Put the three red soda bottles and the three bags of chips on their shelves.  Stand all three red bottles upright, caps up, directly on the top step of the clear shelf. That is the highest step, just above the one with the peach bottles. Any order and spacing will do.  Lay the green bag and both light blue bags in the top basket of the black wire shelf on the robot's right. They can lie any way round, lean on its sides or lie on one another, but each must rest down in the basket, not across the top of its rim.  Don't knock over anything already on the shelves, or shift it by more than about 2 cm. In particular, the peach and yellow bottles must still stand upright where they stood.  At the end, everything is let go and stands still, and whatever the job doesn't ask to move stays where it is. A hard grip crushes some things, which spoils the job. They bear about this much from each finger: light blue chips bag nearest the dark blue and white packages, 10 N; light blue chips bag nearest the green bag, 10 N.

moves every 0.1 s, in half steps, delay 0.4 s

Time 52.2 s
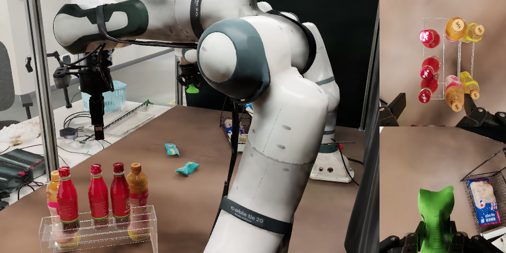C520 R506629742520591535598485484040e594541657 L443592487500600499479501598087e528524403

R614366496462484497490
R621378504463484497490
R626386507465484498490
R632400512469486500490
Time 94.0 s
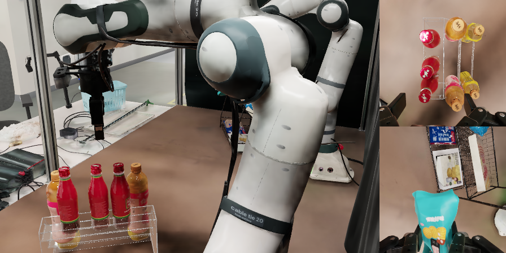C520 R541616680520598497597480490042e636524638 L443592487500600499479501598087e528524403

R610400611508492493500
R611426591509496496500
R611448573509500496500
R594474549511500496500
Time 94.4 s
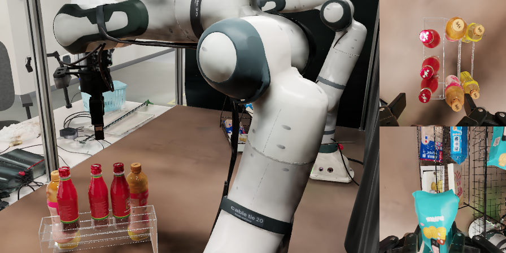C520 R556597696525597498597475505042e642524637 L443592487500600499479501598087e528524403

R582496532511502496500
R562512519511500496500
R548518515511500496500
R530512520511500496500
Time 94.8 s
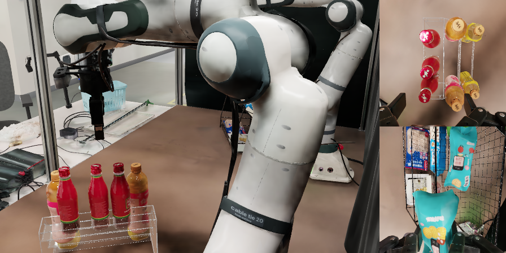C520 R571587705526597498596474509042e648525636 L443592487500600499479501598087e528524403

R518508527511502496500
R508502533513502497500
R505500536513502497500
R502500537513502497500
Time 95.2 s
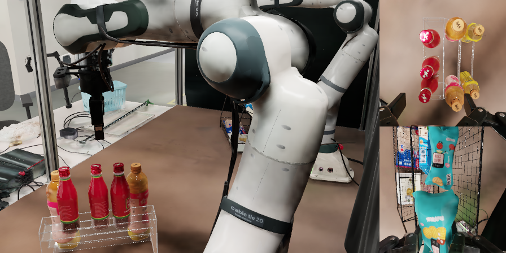C520 R581587704526596497596474509042e655526632 L443592487500600499479501598087e528524403

R502500537513502497500
R502500537513502497500
R502500537513502497500
R502498537513502497500
R501500530510502498500
R499500520505502498500
R497500514
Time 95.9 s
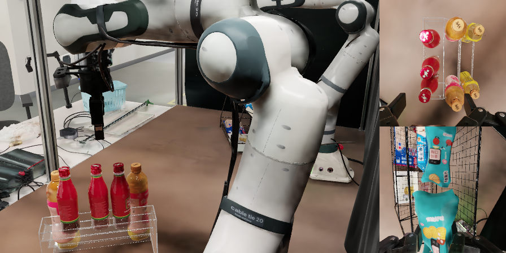C520 R583587704527596497596474509042e656526631 L443592487500600499479501598087e528524403

R496500512
R496500512
R496500512
R495502511
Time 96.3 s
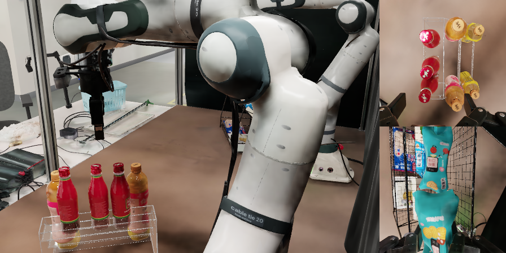C520 R583587707527596501596473508042e656526632 L443592487500600499479501598087e528524403

R494502508
R494502504
R495502502
R495502502
R495502502
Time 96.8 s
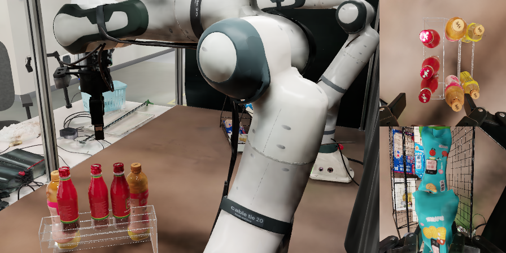C520 R584587708527596502596473508042e657526632 L443592487500600499479501598087e528524403

R495502502
R495502502
R495502502
R496500503
hold
R499496502
R499494502
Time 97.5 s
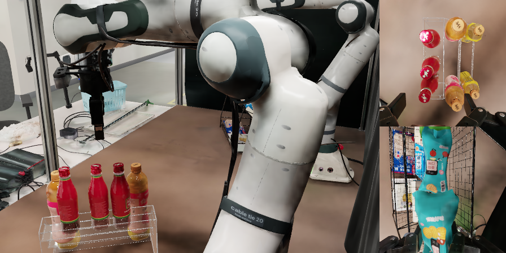C520 R583587708528596502596472508042e656526632 L443592487500600499479501598087e528524403

R499494502
R500494500
R500496500
R500496500
R501506494
R502516487
R504534482
R509550478500502500500
R514558480
R520558483
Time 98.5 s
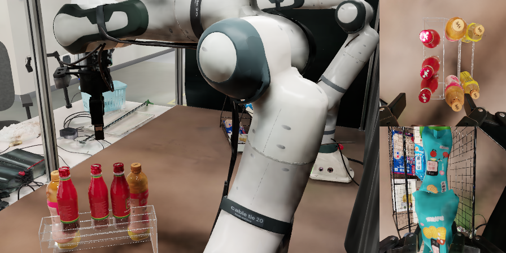C520 R583588708528596502596472507042e656526632 L443592487500600499479501598087e528524403

R521546486
R521534488
R520518487
R519508489
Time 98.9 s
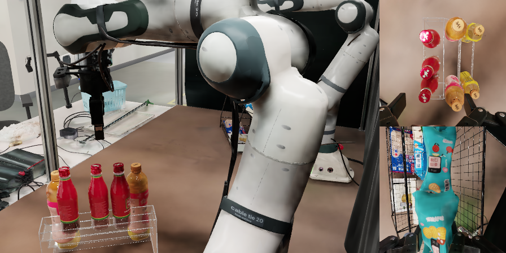C520 R583594707529596501595471506042e656526632 L443592487500600499479501598087e528524403

R517502488502500505500
R516502490502500505500
R514502489
R514502489
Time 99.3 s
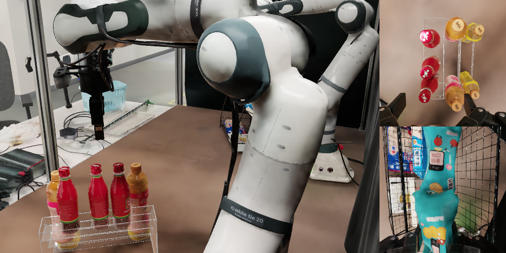C520 R583599707530595501595470506042e656526632 L443592487500600499479501598087e528524403

R514502489
R514502489
R514502489
R513502491
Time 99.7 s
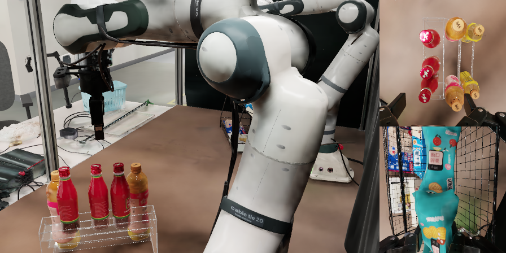C520 R584599707529596501595471506042e657526632 L443592487500600499479501598087e528524403

R511502492
R506502496
R503500499
hold
R496500503
R496500503
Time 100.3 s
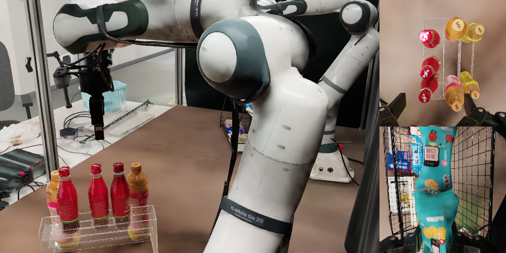C520 R585599705528596501596472506042e660527631 L443592487500600499479501598087e528524403

R496500503
R496500503
R496500503
R496500503
R496500503
R496500503
R496500503501500498507
R496500503501500498507
R496500503501500498507
R496500503
R494488504
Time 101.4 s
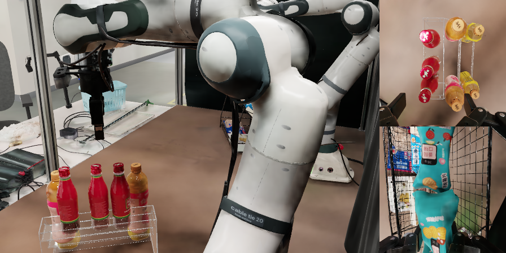C520 R586599705527596502596473506042e661528630 L443592487500600499479501598087e528524403

R489476504
R482444505499500502500
R475416505
R466396519496500507500
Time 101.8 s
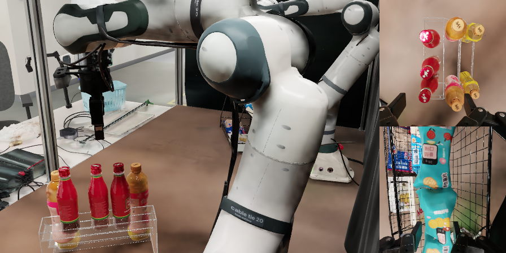C520 R586599705527596502596473506049e661528630 L443592487500600499479501598087e528524403

R460388531494500513500
R455398540492498516500
R456412543488498516500
R464434536486496511500
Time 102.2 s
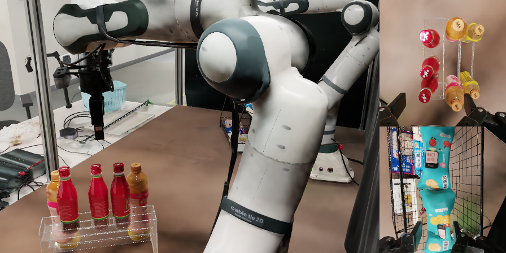C520 R584594705526596504596474506049e660527629 L443592487500600499479501598087e528524403

R470450530486496506500
R477468515485496504500
R480482504485496504500
R487490496486496502500
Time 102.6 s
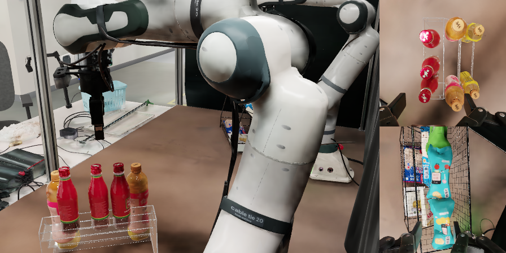C520 R579578712519598507598481504049e657526632 L443592487500600499479501598087e528524403

R490492493487496503500
R494492490487494505500
R494492490488494505500
R494492490488494505500
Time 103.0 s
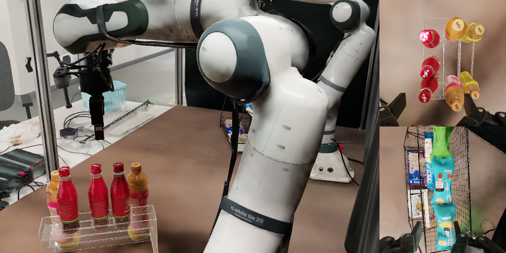C520 R577574716518598506598481503049e652525634 L443592487500600499479501598087e528524403

R495494488488496505500
R495494488488496505500
R495494488488496505500
R495494488488496505500
R495494488488496505500
R496494494489496504500
R497494496493496501500
R497496501
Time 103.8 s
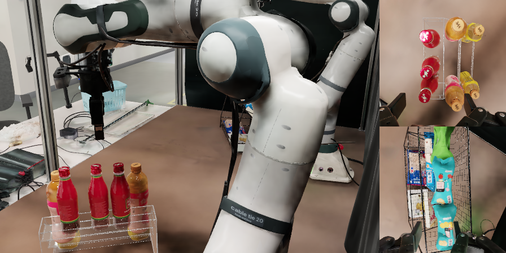C520 R576574716518598505598481504049e652525635 L443592487500600499479501598087e528524403

R496500500
R494502499
R496502500
R496500500
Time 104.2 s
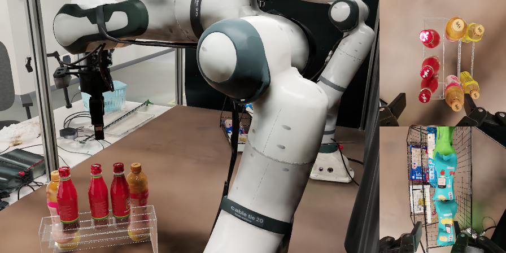C520 R577573715516599502598484506049e652525635 L443592487500600499479501598087e528524403

R496500500
R496500500
R496500498
R496500498
R496500500
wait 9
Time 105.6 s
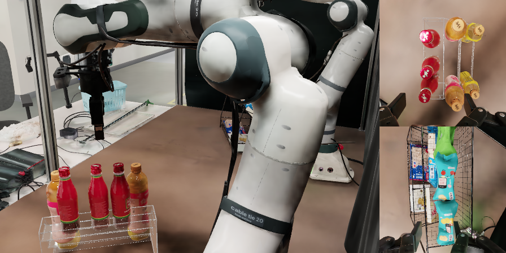C520 R576573715517599501598483507049e651525636 L443592487500600499479501598087e528524403

hold
hold
hold
hold
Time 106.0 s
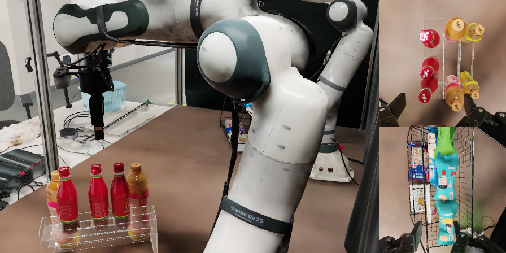C520 R576573715517599501598483507049e650525636 L443592487500600499479501598087e528524403

hold
hold
hold
hold
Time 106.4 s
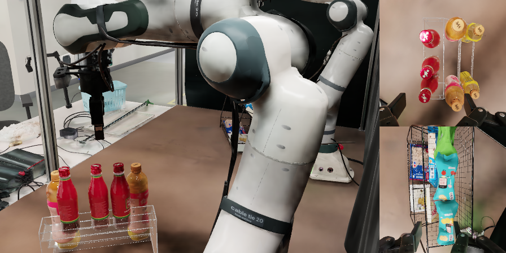C520 R576573715517599501598483507049e650525636 L443592487500600499479501598087e528524403

hold
hold
hold
hold
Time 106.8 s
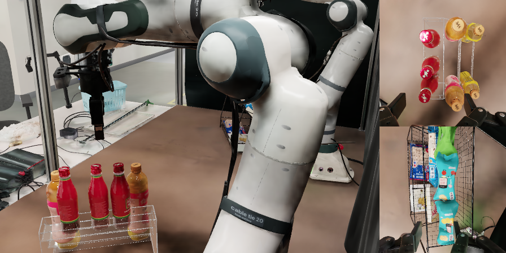C520 R576573715517599501598483507049e650525636 L443592487500600499479501598087e528524403

done
